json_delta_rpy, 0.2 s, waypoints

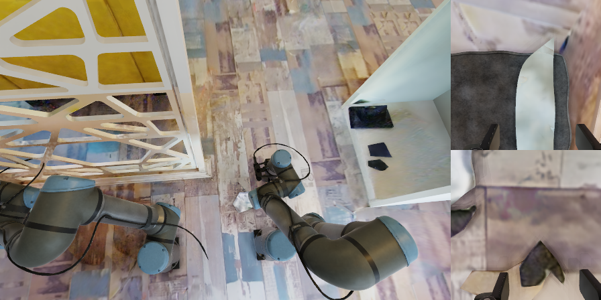R 323 -284 29, 0 0 -100, 100 8 0, 69. L 268 871 75, -8 27 -96, 96 27 0, 75. Camera 60 3 1210, 34 -7 -94, -9 -100 4

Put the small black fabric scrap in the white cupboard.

{"right": {"position": {"x": -0.2, "y": 0.0, "z": -2.2}, "rotation": {"roll": 0.0, "pitch": 0.0, "yaw": 0.4}}, "left": {"position": {"x": 0.0, "y": -0.1, "z": -0.2}, "grip": 0.87}}
